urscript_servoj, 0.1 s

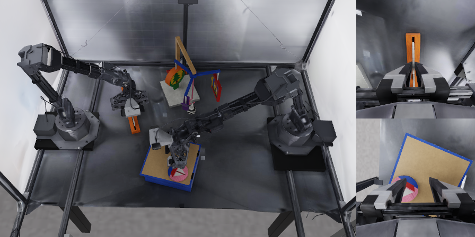R joints 21 26 -10 -7 53 15, -178 54 132, -5 37 -93, 99 17 1, 49. L joints 13 -11 45 1 56 86, 57 221 90, 0 0 -100, -30 95 0, 3. Camera -742 4 1206, 57 1 -82, 3 -100 0
servoj([0.3723, 0.4458, -0.1723, -0.1223, 0.9230, 0.2578]) # right
rq_move(35) # right
servoj([0.2235, -0.1994, 0.7819, 0.0089, 0.9793, 1.4995]) # left
rq_move(241) # left

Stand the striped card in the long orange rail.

servoj([0.3669, 0.4400, -0.1692, -0.1174, 0.9216, 0.2604]) # right
rq_move(38) # right
servoj([0.2255, -0.1826, 0.7958, 0.0088, 0.9569, 1.5011]) # left
rq_move(255) # left
